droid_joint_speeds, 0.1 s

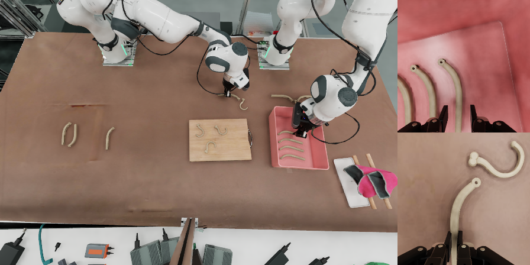R joints 53 62 24 -63 -26 120 -10, 287 186 23, 0 -1 -100, 100 -3 0, 11. L joints 7 19 -2 -134 4 153 105, 524 557 47, 0 0 -100, -96 27 0, 35. Camera 839 27 932, -32 0 -95, -1 100 0

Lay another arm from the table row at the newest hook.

[0.00, 0.01, 0.00, 0.01, 0.00, 0.00, -0.01, 1.00, 0.00, 0.00, 0.00, 0.00, 0.00, 0.00, 0.00, 0.60]
